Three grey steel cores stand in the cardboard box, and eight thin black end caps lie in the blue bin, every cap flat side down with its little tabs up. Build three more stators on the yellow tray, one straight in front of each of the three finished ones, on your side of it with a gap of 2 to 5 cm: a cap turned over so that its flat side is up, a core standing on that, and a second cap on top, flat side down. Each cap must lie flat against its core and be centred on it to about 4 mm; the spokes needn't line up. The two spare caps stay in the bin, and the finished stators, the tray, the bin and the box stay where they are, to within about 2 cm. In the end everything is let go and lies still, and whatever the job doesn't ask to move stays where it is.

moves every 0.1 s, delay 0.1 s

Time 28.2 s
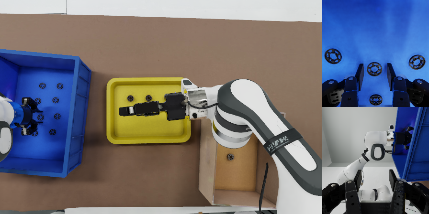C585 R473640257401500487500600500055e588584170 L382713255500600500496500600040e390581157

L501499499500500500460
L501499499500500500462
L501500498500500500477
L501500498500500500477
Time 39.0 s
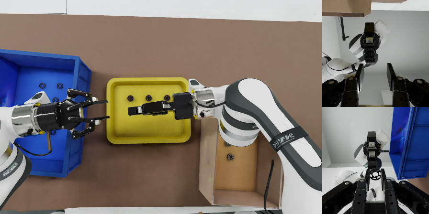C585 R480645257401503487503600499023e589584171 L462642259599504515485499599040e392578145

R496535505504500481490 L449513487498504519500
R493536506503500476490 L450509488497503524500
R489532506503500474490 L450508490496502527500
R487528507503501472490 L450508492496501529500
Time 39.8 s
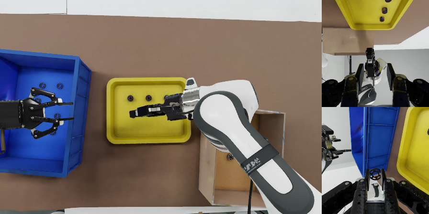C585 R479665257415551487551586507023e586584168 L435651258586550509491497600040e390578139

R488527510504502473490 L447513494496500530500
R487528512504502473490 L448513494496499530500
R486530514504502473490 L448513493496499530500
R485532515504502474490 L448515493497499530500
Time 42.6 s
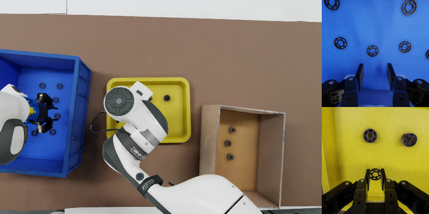C585 R477705259500600496599500513023e558604180 L403702257504600500498500600040e394580152

R486505508504500500490 L486512495500498504500
R486505507504500500490 L486509494500498504500
R486505507504500500490 L487506494500498504500
R486505507504500500490 L487503494500498504500
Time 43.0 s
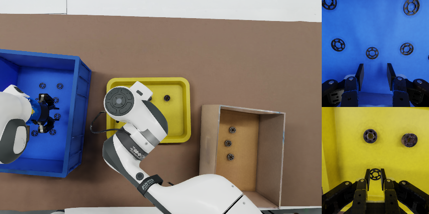C585 R477705259500600497599500513023e558604180 L402704257504600500497500600040e394580154

R486505507504500500490 L487502495500499504500
R486505507504500500490 L487502495500499504500
R487505506503500500490 L487502495500499504500
R491505505 L487502495500499504500
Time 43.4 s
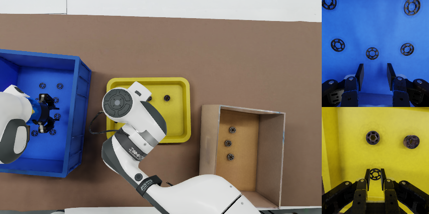C585 R475706259500600499599500513023e557605180 L402705257504600500497500600040e394580154

R495503505 L487502495500499504500
R499501505 L489501495500498504500
R500500504 L492500495500499503500
R500499503 L496499496
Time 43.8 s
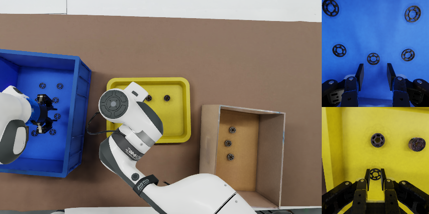C585 R474707260500600500599500513023e556606180 L400706256501600500496500600040e394580154

L498498497
L499497498
L499497498
L499497498
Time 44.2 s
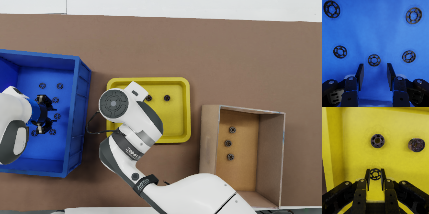C585 R474707260500600500599500513023e556606180 L400706256501600499497501600040e394580154

L498497498
L498497498
L498497498
L499497498
L499497498
L499497498
R501502499 L499501498
R501505499 L499504497
R501507498 L500507498
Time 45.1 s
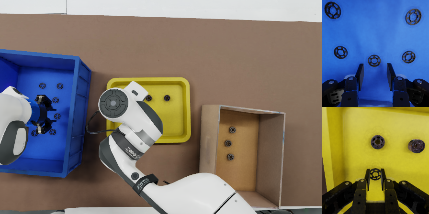C585 R474707261500600500599500513023e556607180 L399706256500600500496500600040e394580153

R501509498 L500509498
R501510498 L500510499
R501510499 L500510500
R501510498 L500511501
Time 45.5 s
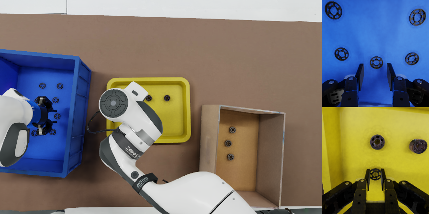C585 R474709261501600500599499513023e555607181 L399707255500600500496500600040e394580153

R502510498 L500512501
R502507498 L500513502
R502504497 L501514503
R502503498 L501512504
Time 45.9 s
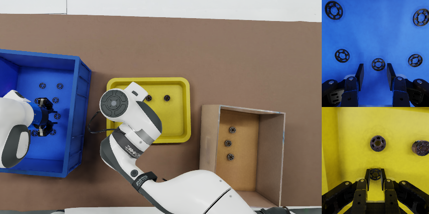C585 R474712261501600500599499513023e555608181 L399709254500600501496499600040e394580154

R501503498 L501511504
R501503498 L501510506
R501503498 L501510507
R501502498 L501509507
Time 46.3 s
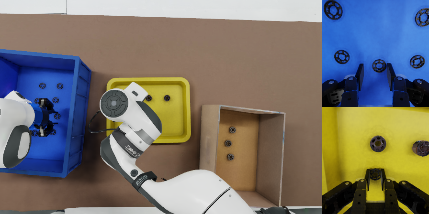C585 R474712261501600500599499513023e555609181 L399710254500600501496499600040e394580154

R501501498 L501509507
R501501498 L501508506
R502501498 L501508506
R502500497 L501508506
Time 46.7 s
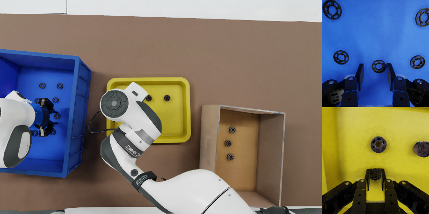C585 R473712261500600500599500513023e554609181 L399710254500600501496499600040e393580154

R502500497 L501507506
R502499497 L501508506
R502499498 L501507506
R502499498 L501507506
R502499498 L501507506
R502499498 L501507506
R502499498 L501507506
R502499498 L501507506
R501498498 L501505506
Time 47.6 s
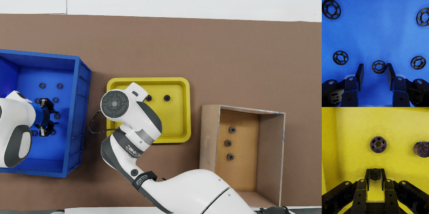C585 R473713261500600500599500513023e554609181 L399712254500600500496500600040e393580155

R501498498 L501502506
R501497498 L500500505
R501497498 L500499504
R501497498 L500498504
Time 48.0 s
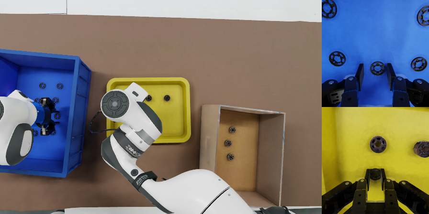C585 R474713261500600500599500513023e555609181 L399712255500600500496500600040e393581157

R501497498 L500498504
R501497498 L500498504
R501498498 L500499503
R501498498 L500499503
R501499498 L500499502
L500499502
hold
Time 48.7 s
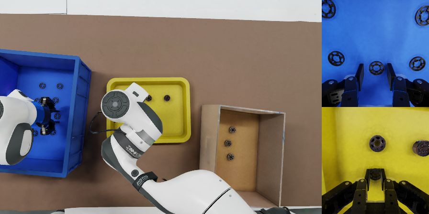C585 R474712261500600500599500513023e555608181 L399712255500600500496500600040e393581157

hold
hold
hold
hold
hold
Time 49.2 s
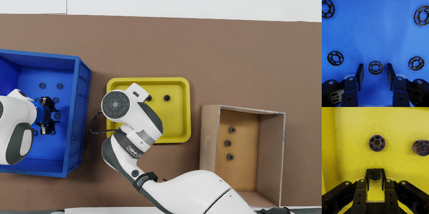C585 R474712261500600500599500513023e555608181 L399712256500600500496500600040e393581157

hold
hold
hold
hold
hold
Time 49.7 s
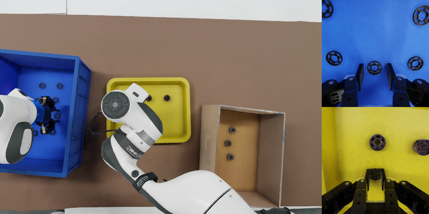C585 R474712260500600500599500513023e555608181 L399712256500600500496500600040e393581157

hold
hold
R500500500500500500520 L500500499500500500460
R500500500500500500520 L500500500500500500460
